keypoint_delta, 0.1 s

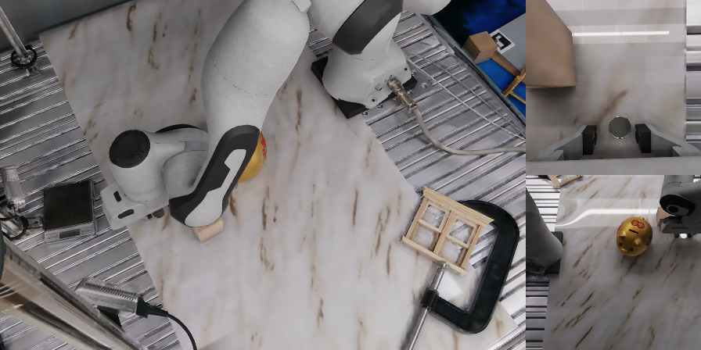R -190 970 392, 1 100 3, -87 2 -49, 41. Camera 985, 3 90 44, 100 -4 0

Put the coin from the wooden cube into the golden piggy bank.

R499508499502501495494499492
